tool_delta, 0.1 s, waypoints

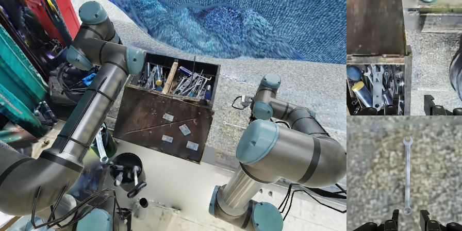R 415 966 585, 4 100 -2, 30 0 95, 33. L -216 652 676, 8 96 28, -96 0 29, 37. Camera 1059, 0 84 54, 100 1 0

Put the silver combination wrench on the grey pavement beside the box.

R498500456499501500499 L500499500500499501499
